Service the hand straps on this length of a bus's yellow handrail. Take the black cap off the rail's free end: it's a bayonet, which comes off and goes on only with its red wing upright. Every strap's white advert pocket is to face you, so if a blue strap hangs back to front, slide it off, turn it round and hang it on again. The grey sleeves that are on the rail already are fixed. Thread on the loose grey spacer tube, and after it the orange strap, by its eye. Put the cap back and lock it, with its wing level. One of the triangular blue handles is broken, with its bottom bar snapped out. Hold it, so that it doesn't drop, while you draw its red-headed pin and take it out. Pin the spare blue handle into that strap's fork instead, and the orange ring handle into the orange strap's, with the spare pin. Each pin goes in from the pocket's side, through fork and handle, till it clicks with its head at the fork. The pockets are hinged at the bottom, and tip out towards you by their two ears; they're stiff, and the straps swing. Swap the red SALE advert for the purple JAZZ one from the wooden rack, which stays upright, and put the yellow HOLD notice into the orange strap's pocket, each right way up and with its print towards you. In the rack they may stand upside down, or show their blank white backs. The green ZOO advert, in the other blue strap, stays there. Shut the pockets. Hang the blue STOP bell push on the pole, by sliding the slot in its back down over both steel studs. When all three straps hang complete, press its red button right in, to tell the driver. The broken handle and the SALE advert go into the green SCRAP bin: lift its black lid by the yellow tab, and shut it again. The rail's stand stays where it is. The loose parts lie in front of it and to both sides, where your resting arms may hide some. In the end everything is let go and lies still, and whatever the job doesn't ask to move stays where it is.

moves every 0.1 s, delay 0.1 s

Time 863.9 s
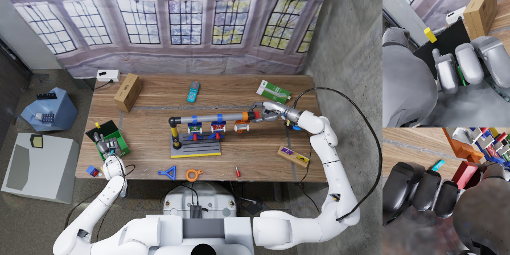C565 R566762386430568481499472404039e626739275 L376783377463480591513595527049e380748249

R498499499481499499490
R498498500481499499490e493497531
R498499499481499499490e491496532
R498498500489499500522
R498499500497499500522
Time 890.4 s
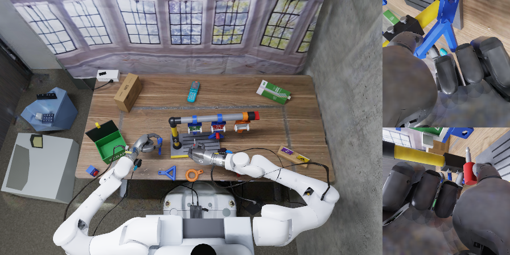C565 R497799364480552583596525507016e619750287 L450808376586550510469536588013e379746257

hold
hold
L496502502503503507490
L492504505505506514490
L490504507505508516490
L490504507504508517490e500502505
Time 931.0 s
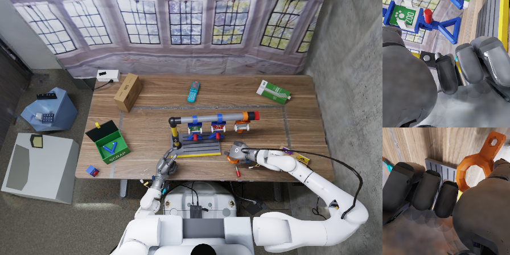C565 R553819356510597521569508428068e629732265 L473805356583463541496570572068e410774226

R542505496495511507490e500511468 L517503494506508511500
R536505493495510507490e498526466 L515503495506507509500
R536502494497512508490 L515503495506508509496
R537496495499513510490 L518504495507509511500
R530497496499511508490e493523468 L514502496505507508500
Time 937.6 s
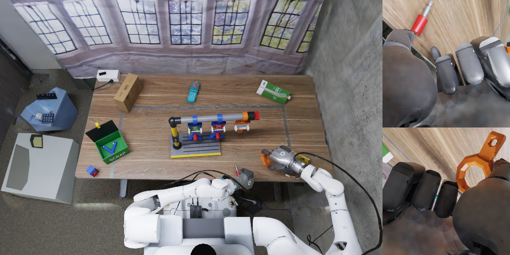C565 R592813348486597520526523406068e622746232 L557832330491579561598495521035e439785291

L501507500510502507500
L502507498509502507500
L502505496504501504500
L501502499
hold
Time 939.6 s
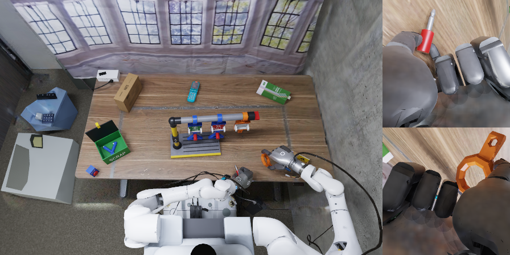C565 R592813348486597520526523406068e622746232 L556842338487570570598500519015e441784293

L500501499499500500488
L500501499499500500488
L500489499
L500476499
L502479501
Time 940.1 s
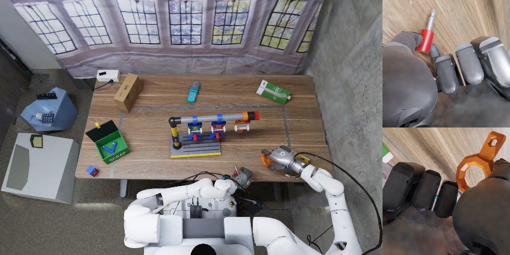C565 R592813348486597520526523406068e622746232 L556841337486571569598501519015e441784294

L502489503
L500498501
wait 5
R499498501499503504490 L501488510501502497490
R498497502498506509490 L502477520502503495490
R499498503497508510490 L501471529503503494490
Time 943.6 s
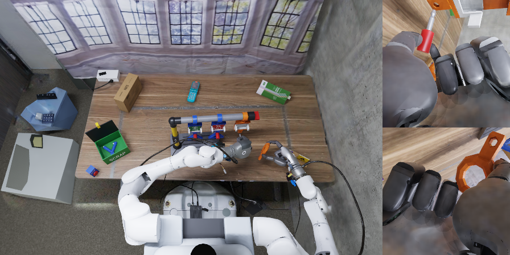C565 R590808360418546535450476417068e610760224 L557800367516563576597475500015e429769313

R496500508495508517490
R495499508495508517490
R495500509495508517490
R495500509495507517490
R496501510494507516490
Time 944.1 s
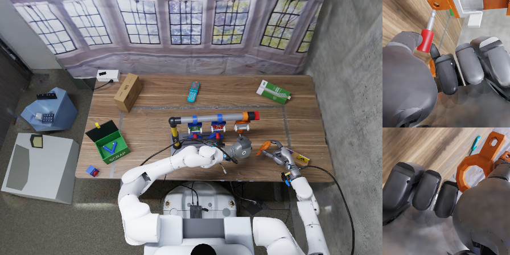C565 R590809363414523546449452428068e606764223 L557800367516563576597475500015e429769313

R495501510494507516490
R494500510494507517490
R495500510494507517490
R495500511493507516490
R496500512493506516490
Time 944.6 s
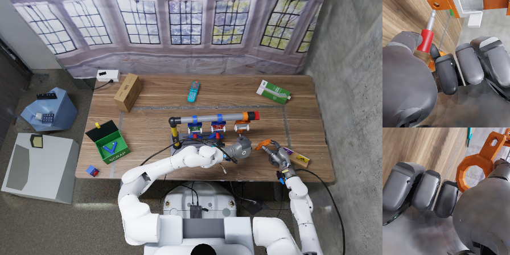C565 R589811368417504556458430442068e602768224 L557800367516563576597475500015e429769313

R495498513493505517490
R496498514493505517490
R494496514493505517490
R494496513493504516490
R491495512493503516490
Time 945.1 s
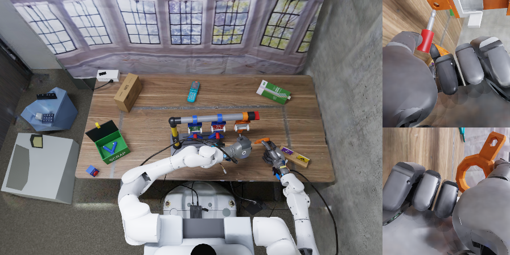C565 R586813373424487564479412457068e599773228 L557800367516563576597475500015e429769313

R491496512493504517490
R488497512492503517490
R487498512492502516490
R489497512491502516490
R491499512490502516490
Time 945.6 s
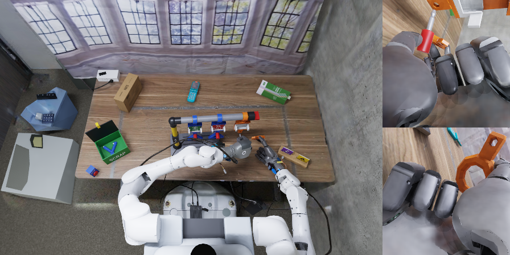C565 R581813377433477570503404471068e597776233 L557800367516563576597475500015e429769313

R495500514490501515490
R497500515489501514490
R495502514490500515490
R490502513491499516490
R479507509492498516490
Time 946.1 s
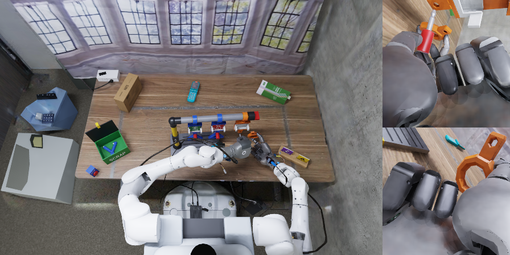C565 R577815382441473576531405490068e596780243 L557800367516563576597475500015e429769313

R471507505494497515490
R474506502496498511490
R479504501497498508490
R480501500498498507490
R482501500499498506490
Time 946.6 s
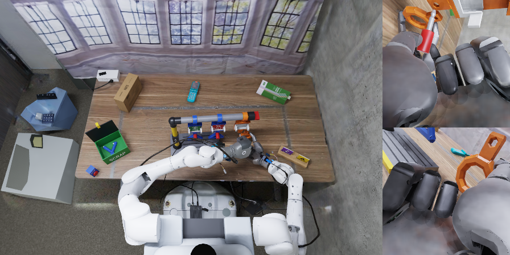C565 R565819384445467577551414500068e593783249 L557800367516563576597475500015e429769313

R485501500499499504490
R488500500499499504490
R490499501499499503490
R492499501500499503490
R492500500500499503490
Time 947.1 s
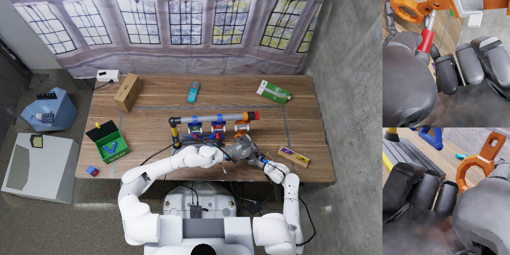C565 R559819383446466577556417502068e591784250 L557800367516563576597475500015e429769313

R491500500
R492499500500499502490
R495498501
R498498501
R499498501
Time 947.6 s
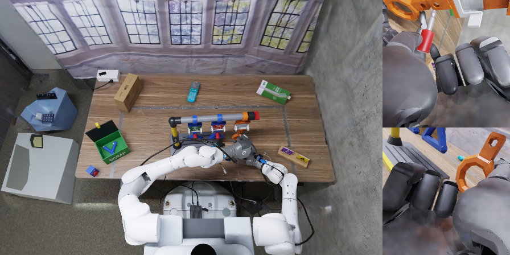C565 R557820383446465577558419503068e590784251 L557800367516563576597475500015e429769313

R499498501
R499498501
R499498501
R499498501
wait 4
R498498499 L500500501499501500490
R497495498 L500500503498502500490
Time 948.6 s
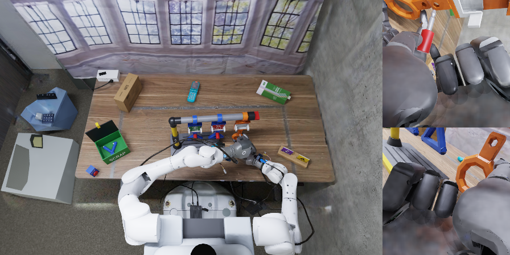C565 R556819383446464576558419503068e590785251 L557800366517563575597474500015e429769313

R496493498 L499499505498502500490
R499496499 L499499505
L499499503
R502497500
R502494500
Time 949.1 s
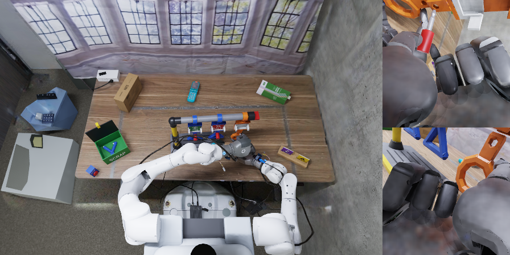C565 R555818383446464576559419503068e589785250 L557800368518565574597474499015e429768314

R502492500
R502492500
R502494500
R502494500
R502493500
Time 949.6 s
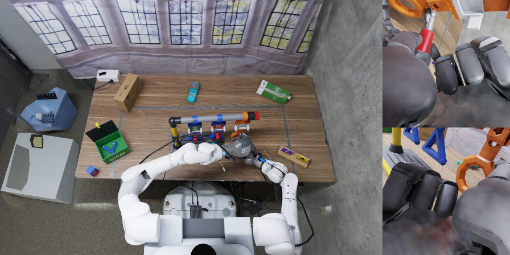C565 R555814383446464576559419503068e589785250 L557799368518565574597474498015e429768314

R502492500
R503492500
R503494500
R503497500
R502499500
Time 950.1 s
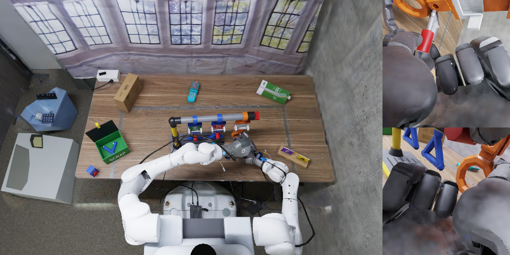C565 R555811383446464576559419503068e590784249 L557799368518565574597474498015e429768314

R502500500
R502500500
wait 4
R500500500 L500500502
R499499499 L500500505
L500500504
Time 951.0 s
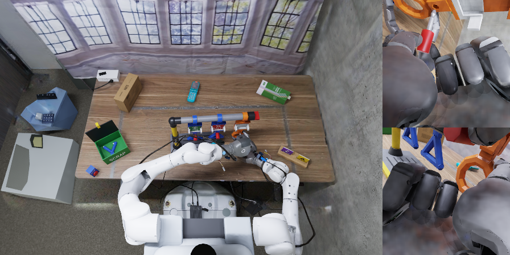C565 R555811383446464576558419503068e590784249 L557800369518565574597474498015e429768315

hold
L501499502
L501499505
L500499508
L500499508
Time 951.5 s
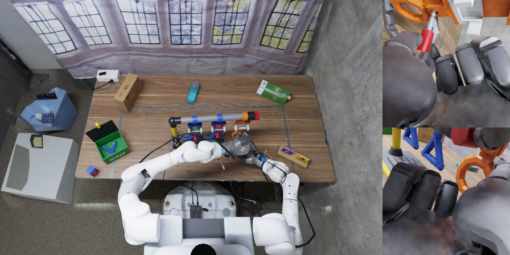C565 R555811383446464576558419503068e590784249 L557800371518565574597474498015e429767315

L500499508
L500499508
L500499506
L500500503
L500500502
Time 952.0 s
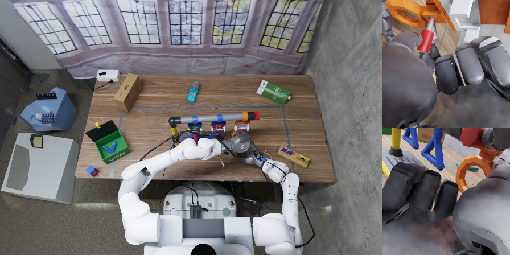C565 R555811383446464576558419503068e590784249 L557800373519565574597474498015e429766317

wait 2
L500500505
L499500508
L499500509
L499500509
L499500510
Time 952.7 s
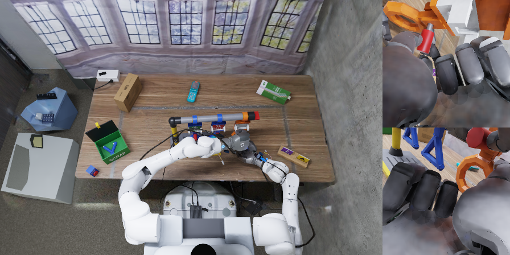C565 R555811383446464576558419503068e590784249 L557800376519565574597474498015e430765318

L499499511
L499500511
L499500510
L497499512
R497500499 L494499513
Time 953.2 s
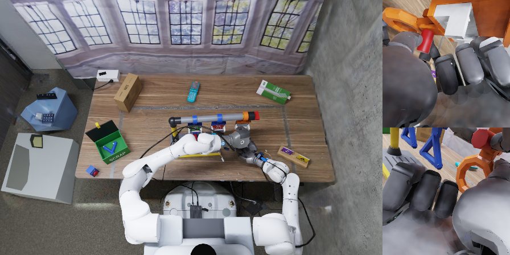C565 R556811383447464577558419502068e590784249 L557800379520565573596474497015e431764319

R496500498 L491497513502497501490
R496500498 L488495515502497501490
R496501498 L487495517502497501490
R498501498 L488495518502497500490
R499501498 L490496518502497500490
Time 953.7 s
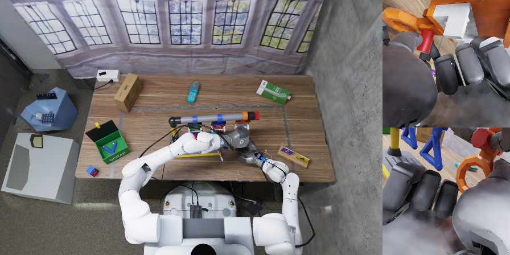C565 R556811383447464577558419502068e590784249 L557799379521566573596474496015e430763320

R499502498 L490496518502496501490
R499502498 L490496517502496501490
R499502498 L490496517502496501490
R499502498 L490496517502496501490
R499502499 L490496517502496500490
R499502499 L491496518502496500490
R499502499 L491497518502496500490
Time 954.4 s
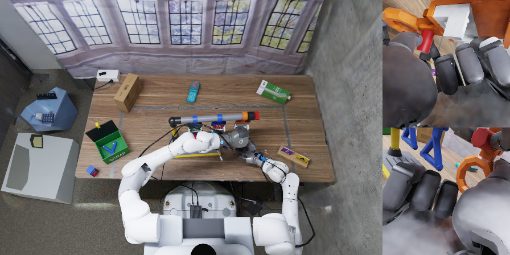C565 R555811383447464576558419503068e590784249 L556799379521566572596474495015e430763320

R499502498 L491497517502496501490
R499501498 L494497510502497500490
R499501498 L497498502501498500490
R499502498500499500522 L497498503501498500522
R500502499500500500522 L497498504501498500522
R500501500500500500517 L497498505501498500515
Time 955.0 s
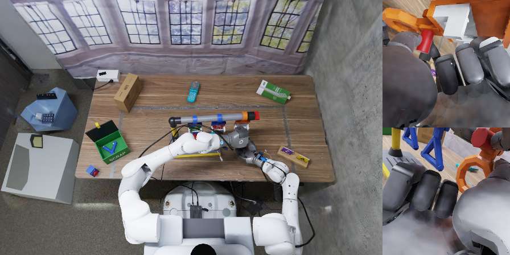C565 R555811383446464576559419503082e590784249 L556798380520565573596474497030e430763319

hold
hold
hold
hold
R506504493 L498495493
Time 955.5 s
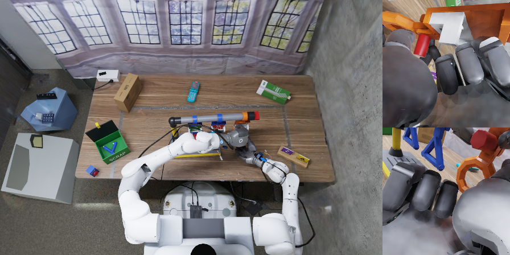C565 R555811383446464576559419503085e590784248 L555798380520565573596474497032e429763319

R509506488 L497490488
R511509486 L498488486
R507506491 L499492492
R506505492 L499494493
R506505492 L498495493
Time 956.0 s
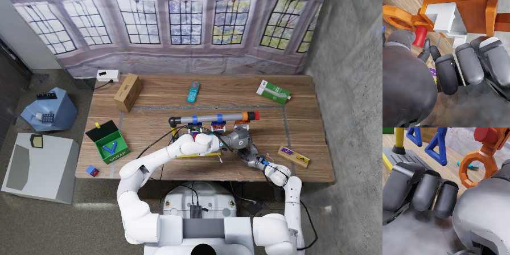C565 R558813379446463576559419502085e591783245 L554794376519565574596474498032e428764318

R507505492 L498495492
R506505493 L498495493
R505504493 L499495494
R505504493 L499495494
R505504494 L499496494
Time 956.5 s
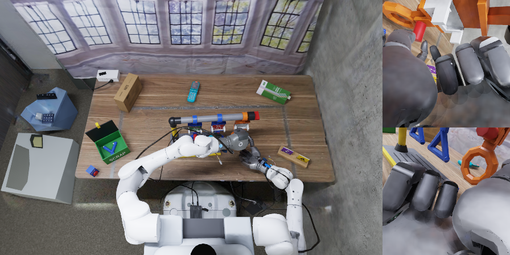C565 R560814376446463576559419502085e592782243 L553792373519565574596474498032e426764318

R504503496 L499498496
R502502498 L500500498
hold
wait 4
L489493492499501504500
L478486485499501508500
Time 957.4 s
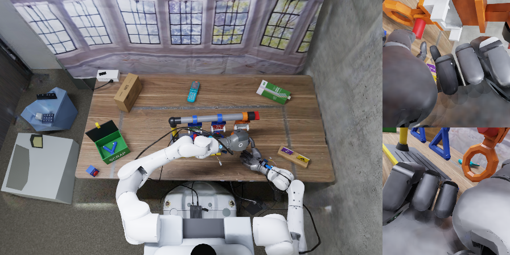C565 R561815374446464576559419503085e592782242 L552791371519566573597475498032e425763318

L481483491501500506500
L479480496503500506492
L471480494503500509492
L476480501504499507500
L485485507504498504500
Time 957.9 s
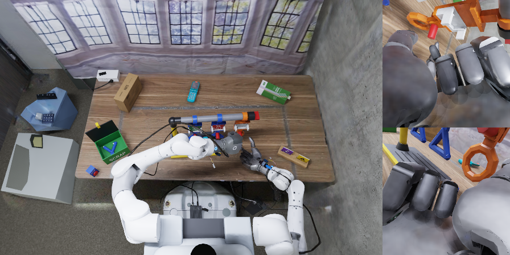C565 R561815374446464576559419503085e592782242 L540784366510567573599489497026e421758320

L490492507502498503500
L492494505
L493494505502499502500
L493495505502499502500
L495495503
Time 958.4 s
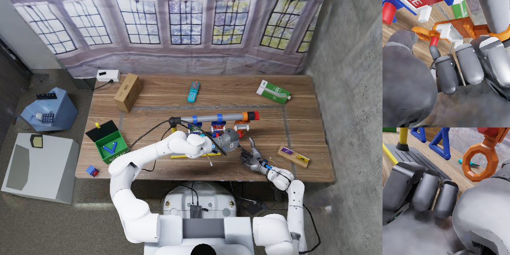C565 R561815374446464576559419503085e592782242 L535781369504565576600494500026e419754322

L494496504501499502500
L495496503
L499497501
hold
hold
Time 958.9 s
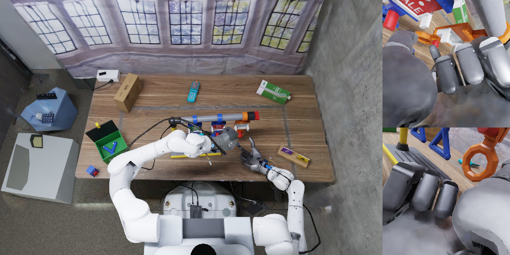C565 R561815374446464576559419503085e592782242 L533780370502565576600495501026e418754323

hold
L501503507502499500500
L501507513503499500500
L502512513503499500500
L502513513503498500500
L503513512502499499500
L503513512502499499500
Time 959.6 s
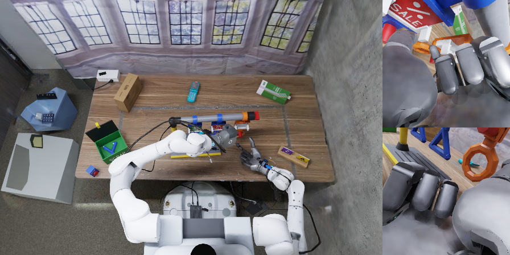C565 R561815374446464576559419503085e592782242 L534783377500559580600495503026e419755322

L501509507501499500475
L501505500500500500475
L502501499
hold
hold
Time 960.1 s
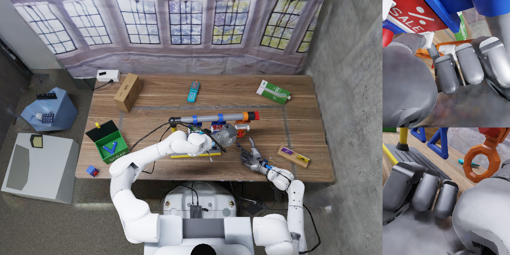C565 R561815374446464576559419503085e592782242 L534786379500558581600495504004e419756321

L501501498507500500499
L501503497514500501499
L502506492516501501499
L503506490516501501499
L503507490515501501499
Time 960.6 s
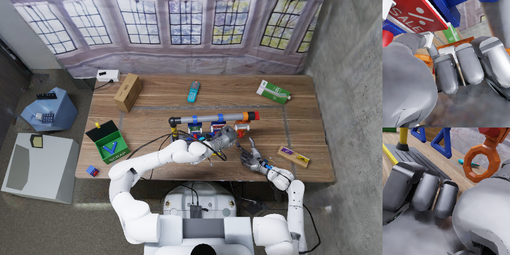C565 R561815374446464576559419503085e592782242 L534787380498537593600496504004e417761316

L503507490515501500499
L502507492516501501499
L502508492515501501499
L502508493515501501499
L501508494516501501499
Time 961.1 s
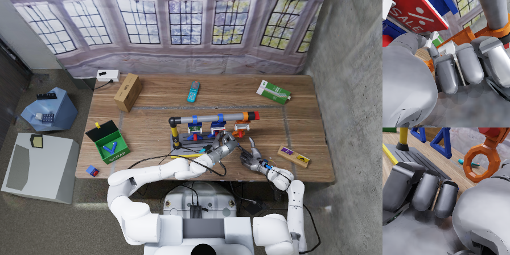C565 R561815374446464576559419503085e592782242 L534788378498510599600496502004e415766309

L501507495509500501524
L501506496501500500524
L501502499499500500515
hold
hold
